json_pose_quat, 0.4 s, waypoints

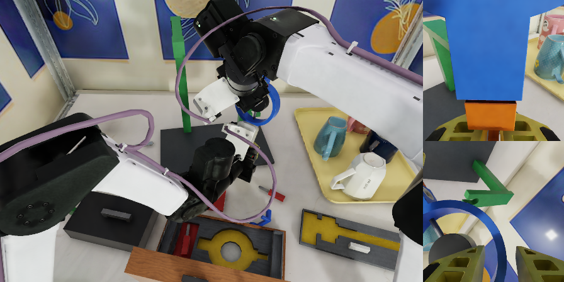R 399 -46 277, 71 -4 -70, 58 60 55, 23. L 375 -75 132, 84 -50 -19, -51 -86 0, 8. Camera -81 -9 606, 70 4 -71, 5 -100 -1
{"right": {"position": [0.399, -0.046, 0.277], "rotation": [0.355, 0.420, 0.821, 0.155], "gripper": 0.023}, "left": {"position": [0.375, -0.075, 0.132], "rotation": [0.171, 0.744, -0.203, 0.614], "gripper": 0.008}}

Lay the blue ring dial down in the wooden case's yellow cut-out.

{"right": {"position": [0.400, -0.045, 0.277], "rotation": [0.354, 0.419, 0.821, 0.159]}, "left": {"rotation": [0.171, 0.743, -0.203, 0.614], "gripper": 0.000}}
